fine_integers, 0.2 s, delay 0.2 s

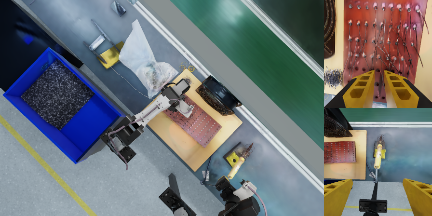R 278 -267 299, 46 3 -89, 3 -100 -1, 94. L 381 149 71, 5 -33 -94, -99 -15 0, 15. Camera 254 151 1415, 4 4 -100, 71 -71 0
27846,-26680,29850,-30308,-470,-7390,9400,38065,14925,7068,21957,-18899,3820,1524

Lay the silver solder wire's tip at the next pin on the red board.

27853,-26680,29862,-30305,-466,-7400,9400,37303,15050,6115,22107,-18961,3358,1499
